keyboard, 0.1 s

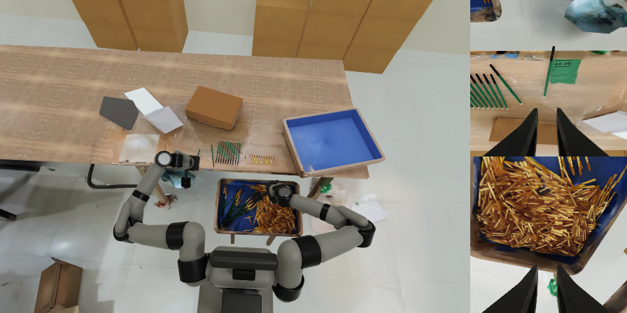R 208 1188 450, 6 99 10, -28 -8 96, 17. L -193 1097 582, 3 91 42, -100 0 7, 17. Camera 1214, 1 87 49, 100 -2 0

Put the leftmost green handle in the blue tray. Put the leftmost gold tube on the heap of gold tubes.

R> a7 w10 q4 l1 L> f5 w5 e1
